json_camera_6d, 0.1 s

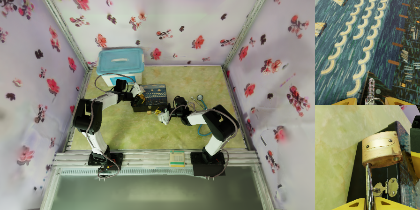R -5 46 964, -91 -1 41, -17 -90 -39, 4. L -95 -45 1007, 80 7 60, 34 77 -54, 18. Camera 950, 0 -50 -87
{"right": {"position": [-0.005, 0.046, 0.964], "rotation": [-0.380, 0.425, -0.821, -0.166, -0.905, -0.392], "gripper": 0.004}, "left": {"position": [-0.095, -0.045, 1.007], "rotation": [0.497, -0.635, -0.592, 0.340, 0.770, -0.540], "gripper": 0.018}}

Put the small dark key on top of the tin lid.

{"right": {"position": [-0.004, 0.045, 0.965], "rotation": [-0.370, 0.637, -0.676, -0.163, -0.761, -0.628], "gripper": 0.000}, "left": {"position": [-0.096, -0.057, 1.018], "rotation": [0.512, -0.627, -0.587, 0.390, 0.779, -0.492], "gripper": 0.012}}
